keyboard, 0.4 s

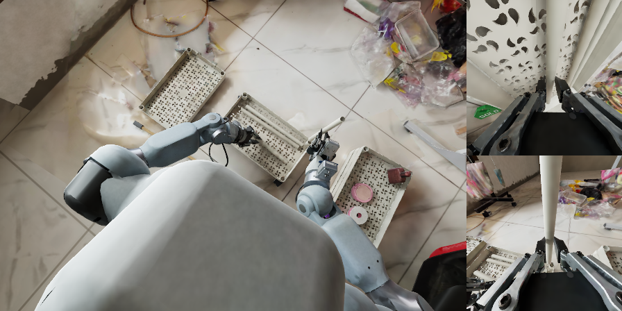R 320 915 234, 29 48 83, 93 4 -35, 17. L 111 1115 247, 62 78 2, 57 -47 68, 17. Camera 1181, 0 99 16, 100 0 0

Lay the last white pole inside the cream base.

R> a20 f5 s7 i1 e6 j15 x17 L> a3 r12 s1 z11
